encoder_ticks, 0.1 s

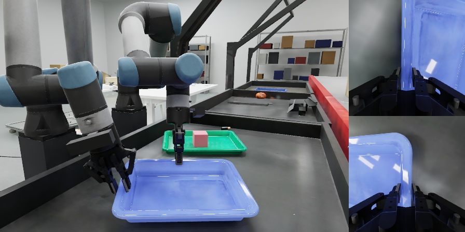R joints -222 -67 135 -163 -74 20, 455 -389 70, 24 15 -96, -84 -46 -28, 20. L joints -230 -37 66 43 -266 99, 516 -184 75, 15 -28 -95, 47 -82 32, 20. Camera 810 -800 370, -44 87 -23, 89 45 0
-476,1291,3586,188,1202,2274,20,-569,1623,2802,2532,-984,3180,20

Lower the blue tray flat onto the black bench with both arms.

-476,1298,3587,182,1204,2272,0,-567,1635,2793,2540,-980,3180,0
